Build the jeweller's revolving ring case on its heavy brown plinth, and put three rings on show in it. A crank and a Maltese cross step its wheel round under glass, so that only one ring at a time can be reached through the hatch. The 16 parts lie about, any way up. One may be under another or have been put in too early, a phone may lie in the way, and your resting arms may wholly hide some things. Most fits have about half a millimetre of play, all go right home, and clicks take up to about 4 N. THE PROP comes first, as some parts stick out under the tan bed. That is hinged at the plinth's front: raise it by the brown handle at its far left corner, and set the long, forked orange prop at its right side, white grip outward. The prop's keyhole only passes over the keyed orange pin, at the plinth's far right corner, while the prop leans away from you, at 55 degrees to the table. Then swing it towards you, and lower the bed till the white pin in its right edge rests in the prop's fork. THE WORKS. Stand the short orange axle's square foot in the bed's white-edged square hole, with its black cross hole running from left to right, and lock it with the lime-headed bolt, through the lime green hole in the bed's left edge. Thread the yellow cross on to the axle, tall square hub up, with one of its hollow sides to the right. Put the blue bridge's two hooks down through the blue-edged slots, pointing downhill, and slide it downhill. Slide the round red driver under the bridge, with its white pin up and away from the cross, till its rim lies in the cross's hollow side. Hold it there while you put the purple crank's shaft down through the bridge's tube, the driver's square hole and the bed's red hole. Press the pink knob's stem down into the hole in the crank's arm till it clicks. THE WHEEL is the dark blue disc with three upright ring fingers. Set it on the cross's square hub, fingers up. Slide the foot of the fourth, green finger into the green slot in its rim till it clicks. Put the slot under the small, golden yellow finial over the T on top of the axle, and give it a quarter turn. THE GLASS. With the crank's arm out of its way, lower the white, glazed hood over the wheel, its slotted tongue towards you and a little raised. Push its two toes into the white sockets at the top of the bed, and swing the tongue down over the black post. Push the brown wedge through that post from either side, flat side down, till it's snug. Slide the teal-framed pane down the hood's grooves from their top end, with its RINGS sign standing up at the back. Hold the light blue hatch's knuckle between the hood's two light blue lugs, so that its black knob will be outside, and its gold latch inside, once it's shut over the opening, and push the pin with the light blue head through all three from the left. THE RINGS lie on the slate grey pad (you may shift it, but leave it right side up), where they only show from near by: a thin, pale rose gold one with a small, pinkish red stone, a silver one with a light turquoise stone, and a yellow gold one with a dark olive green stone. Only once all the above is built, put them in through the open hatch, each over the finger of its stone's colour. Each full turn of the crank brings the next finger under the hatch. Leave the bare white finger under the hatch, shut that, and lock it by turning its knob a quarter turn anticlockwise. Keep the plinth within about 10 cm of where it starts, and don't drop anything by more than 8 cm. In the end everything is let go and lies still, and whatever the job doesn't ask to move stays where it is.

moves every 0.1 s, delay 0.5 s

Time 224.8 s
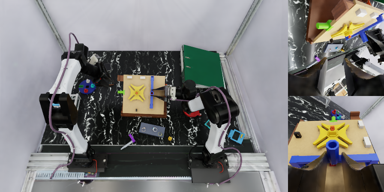C559 R511707379400499505505445583026 L457690385559578522573437525032

R497499491
R497498491
R497498493
R498496496
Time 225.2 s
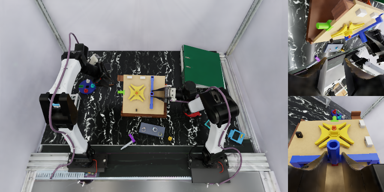C559 R511708378400499506506445583026 L457690385559578522573437525032

R499497496
R499498497
R500499498
hold
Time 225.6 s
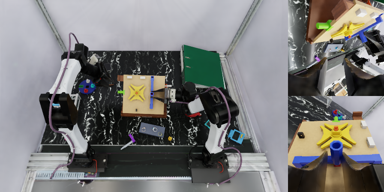C559 R510708377400499506506445583026 L457690385559578522573437525032

hold
R500501499499499500514
R500501500499499500514
R500501500499500500511
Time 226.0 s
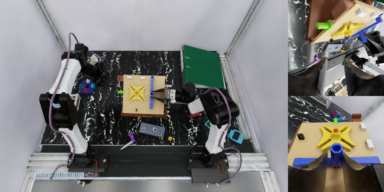C559 R510707376400498506506443582026 L457690385559578522573437525032

hold
hold
hold
R506499501
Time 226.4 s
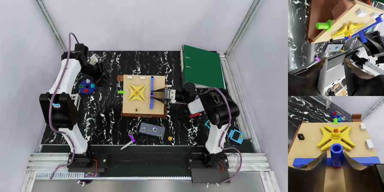C559 R510707376400498505506443582034 L457690385559578522573437525032

R511497501500502500500
R520495498
R527492495
R528486499
R525482501
R509470503494499497500
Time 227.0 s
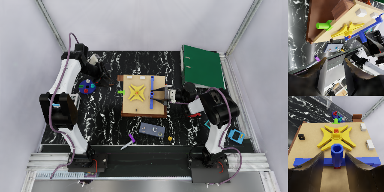C559 R510707375400498505505443582040 L457690385559578522573437525032

R497461503487497495500
R479468501481496491500
R467483496477496489500
R470511492475497488500
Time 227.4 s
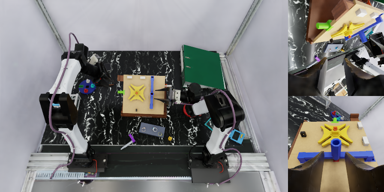C559 R516704374400497506506442581040 L457690385559578522573437525032

R471532488474499485500
R473535488477500483500
R475528490482500484500
R472528485485498483500
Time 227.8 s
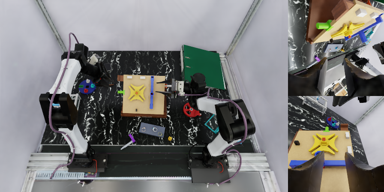C559 R515687375400499503503443582040 L457690385559578522573437525032

R474534482485498482500
R478536482487498482500
R479537478488497481505
R480537476490496480500
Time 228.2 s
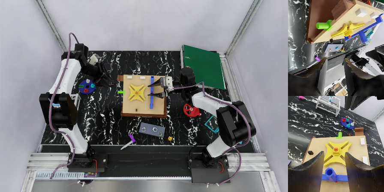C559 R504690370401510497493460591040 L457690385559578522573437525032

R483533478492496481500
R484535474493495480500
R487537472494494479500
R490534474495494481500
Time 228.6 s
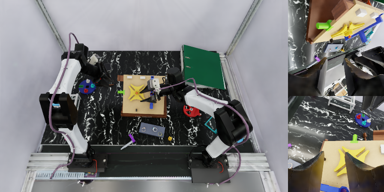C559 R495695364403522490484472595040 L457690385559578522573437525032

R492534471496493481500
R494535469496493480500
R495531472497493482500
R496532470498492481500
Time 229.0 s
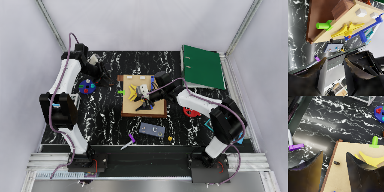C559 R488702355408536482475482595044 L457690385559578522573437525032

R498534468499491480500
R500531472500492482500
R501532469500491482500
R503532471501491482500
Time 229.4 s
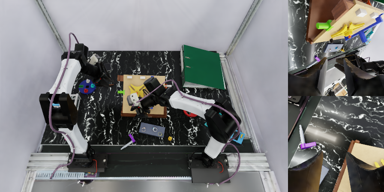C559 R484709345417550474465491593044 L457690385559578522573437525032

R502530472501491483500
R503522482501493487500
R504520486501494489500
R504518489501495491500
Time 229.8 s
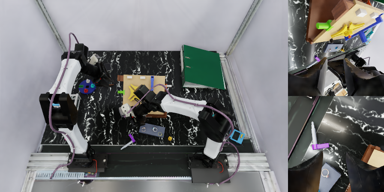C559 R481716335428561467456498590044 L457690385559578522573437525032

R502518490501495492500
R501518490501496492500
R501515490500496493500
R500513492500496495500
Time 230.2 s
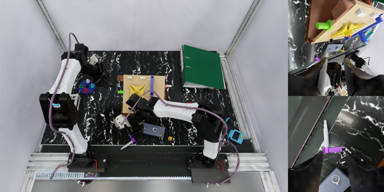C559 R481723326440570462449503586044 L457690385559578522573437525032

R500512495500497496500
R500513495500498496500
R499513494500498496500
R499512495500498496500
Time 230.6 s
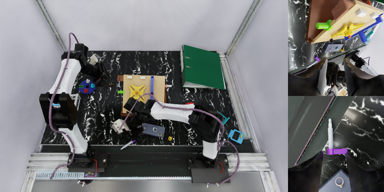C559 R481726323445574461446505584044 L457690385559578522573437525032

R499511497500498497500
R499509499
R499508501
R499507501
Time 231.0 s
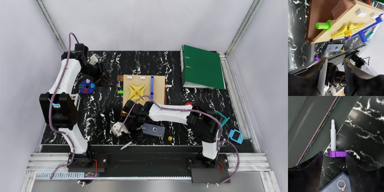C559 R481728321448575460445506583044 L457690385559578522573437525032

R499507500
R499506500
R499502500
hold
